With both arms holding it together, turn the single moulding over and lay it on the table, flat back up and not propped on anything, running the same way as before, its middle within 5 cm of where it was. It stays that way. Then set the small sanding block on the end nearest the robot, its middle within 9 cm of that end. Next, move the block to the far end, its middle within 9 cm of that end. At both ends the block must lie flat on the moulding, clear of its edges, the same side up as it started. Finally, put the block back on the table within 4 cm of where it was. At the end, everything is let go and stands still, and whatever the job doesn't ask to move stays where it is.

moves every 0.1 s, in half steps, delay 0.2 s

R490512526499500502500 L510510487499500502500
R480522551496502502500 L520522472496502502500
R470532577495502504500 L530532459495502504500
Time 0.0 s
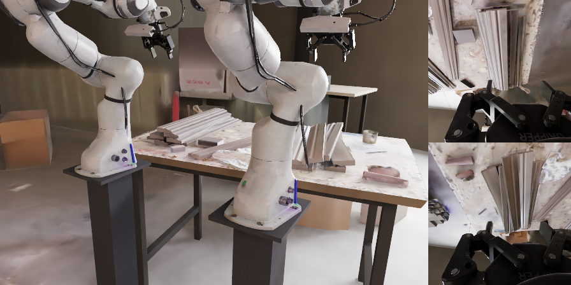C516 R593513531524588541414500551087e505468410 L442515625522589539416497554088e375469491

R473528572497502505500 L529526461495502502500
R471532580496504507500 L532526456495502502500
R471530584498504508500 L533526450493502501500
R466530593498504508500 L535530442492502502500
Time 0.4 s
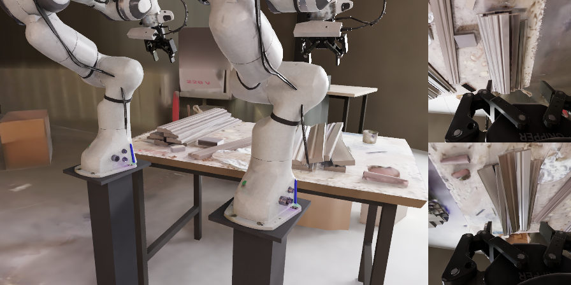C516 R590518538524589539414501551087e508464414 L445519622520590538417495555088e375469491

R473518577498504508500 L529522449495500502500
R473520581498504508500 L529524449495500502500
R472520585497504510500 L528526447493500501500
R467526594497504510500 L531530442493502501500
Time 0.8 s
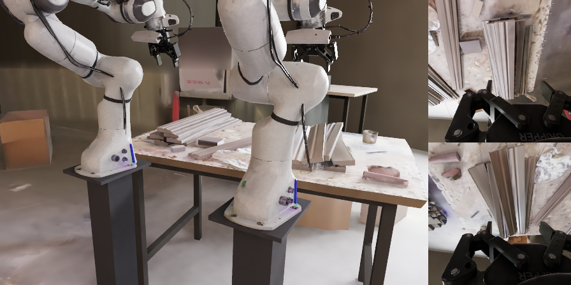C516 R586523548523590536415501552087e512457421 L449524617518592535417495556088e374468492

R472520578498504508500 L526522450
R472524583498504508500 L527524449496502500500
R470526586497504510500 L526528446493502501500
R465530595497506510500 L529534441493502501500
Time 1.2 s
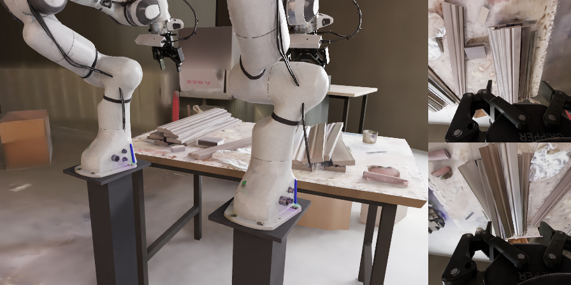C516 R583528558522592534415501553087e517451430 L453528612516594531418495557088e373468492

R471522580497504510500 L523526451
R469526584497504510500 L523528451495500502500
R470530586497506510500 L526530450492500502500
R467534594497506510500 L529536445492500502500
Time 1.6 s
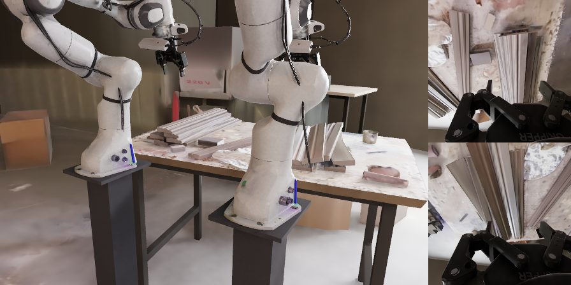C516 R579533567521593531416501554087e521446440 L457533606515595528419495558088e372469493

R474526579498506508500 L524528454492500502500
R475530580495506509500 L526532455492502502500
R479532582495506509500 L528536454491502504500
R477536590493506508500 L534544448488502505500
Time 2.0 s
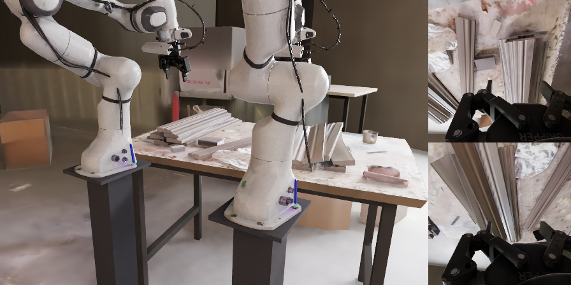C516 R574538577518594528417499555087e526443451 L460538600513596526419495559088e371468494

R485528574495506504500 L528536458490500506500
R488534578495506504500 L531538458490502506500
R489538581494506503500 L533542459488502505500
R485542588493506505500 L537548454488502505500
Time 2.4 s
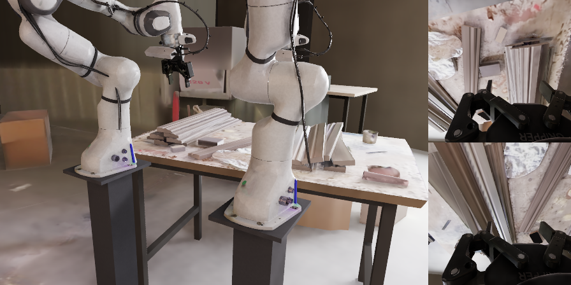C516 R569543587514596525418498557087e531442463 L463543595510597522420495560088e371467497

R488532574495506504500 L532538463489500503500
R485536576494506506500 L532542463491502504500
R486540577493506505500 L535546462488502505500
R481544583490508506500 L538552457487502507500
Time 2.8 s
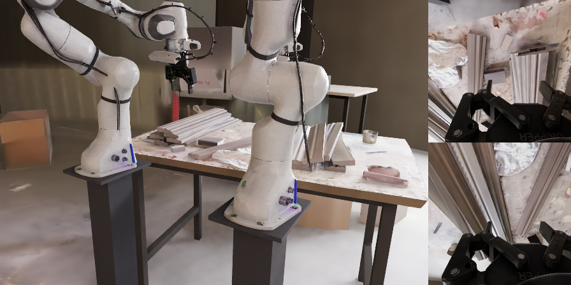C516 R566550596512597522419497558087e536442474 L466549590507598518421494562088e373463501

R485536567493506505500 L533542466489502503500
R483540571489506507500 L534546464488502505500
R482546573489508507500 L535548462487502507500
R476550579486508508500 L538554457484502507500
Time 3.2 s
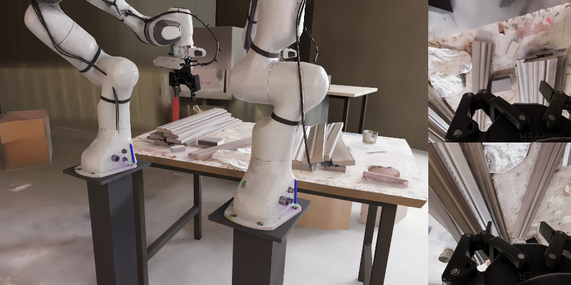C516 R563556605510598518420497560087e542445485 L469556585504599513423495563088e376457506

R481540567490506506500 L534542464488502505500
R480546569489506507500 L536546465486502508500
R480552569487508507500 L539550464483502509500
R479558573484510507500 L541558459481502510500
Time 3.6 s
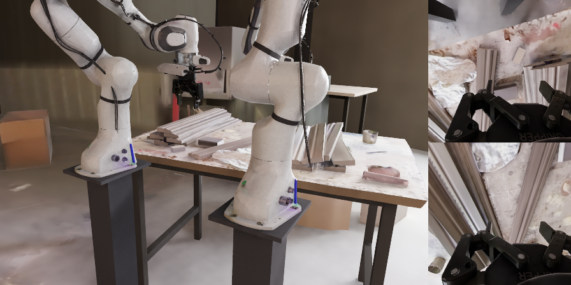C516 R560563613506599513422496562087e548450497 L472563580500600508424495565088e382452512

R483544562488508505500 L538548466484502507500
R485552563487508507500 L535556467483502509500
R488560562484510507500 L536562465480504512500
R487568564482510511500 L535570462477504512500
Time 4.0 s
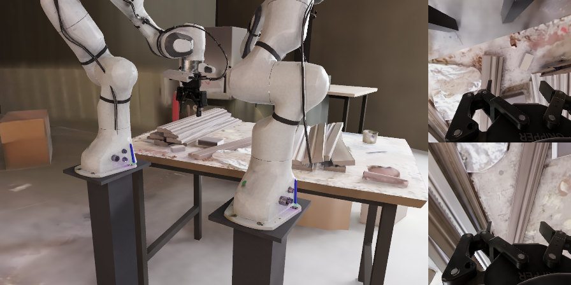C516 R556571621501600507424496565087e552457507 L475570576494600501426495567088e391447520

R492552555486510508500 L534556469481504510500
R490562554482510511500 L533564470477504512500
R490566550479512513500 L532570472473506515500
R487566548478514515500 L528572475472508517500
